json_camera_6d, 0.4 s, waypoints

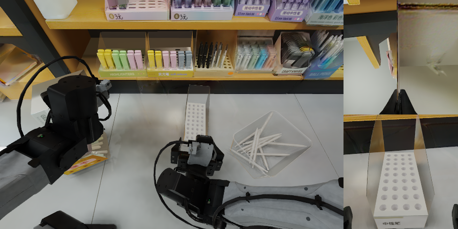R 77 90 529, 12 -64 76, 99 10 -7, 98. L -290 -58 433, -68 -49 55, 7 69 72, 2. Camera 581, 0 -56 -83
{"right": {"position": [0.077, 0.090, 0.529], "rotation": [0.028, -0.763, -0.646, 0.993, 0.097, -0.071], "gripper": 0.098}, "left": {"position": [-0.290, -0.058, 0.433], "rotation": [0.732, -0.526, 0.433, 0.074, 0.693, 0.717], "gripper": 0.002}}

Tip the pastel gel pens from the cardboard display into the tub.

{"right": {"position": [0.077, 0.090, 0.529], "rotation": [0.029, -0.762, -0.647, 0.993, 0.098, -0.071], "gripper": 0.098}, "left": {"position": [-0.246, -0.087, 0.462], "rotation": [0.843, -0.537, -0.034, 0.359, 0.515, 0.778], "gripper": 0.000}}
